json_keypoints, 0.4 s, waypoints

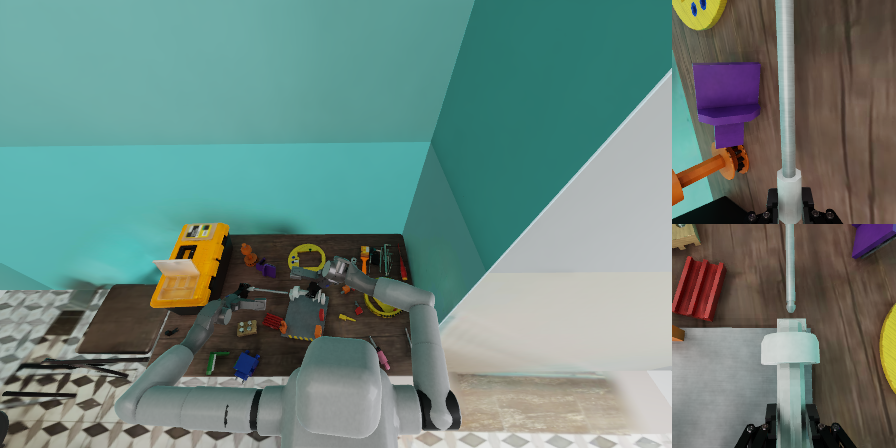R 452 138 103, 6 49 -87, 99 -13 -1, 24. L 491 435 63, 71 -9 -70, -70 10 -71, 18. Camera -48 -1 1192, 64 1 -77, 0 -100 -1
{"right": {"points": [444.3, 78.7, 207.4, 430.0, 140.7, 103.3, 473.1, 134.9, 103.0]}, "left": {"points": [406.8, 445.9, 146.8, 478.3, 436.6, 49.1, 504.6, 433.0, 76.0]}}

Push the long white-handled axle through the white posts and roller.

{"right": {"points": [444.5, 74.8, 199.0, 442.1, 135.1, 94.8, 461.9, 132.4, 94.7]}, "left": {"points": [406.9, 445.8, 146.9, 484.6, 435.7, 55.5, 498.5, 433.7, 69.7]}}
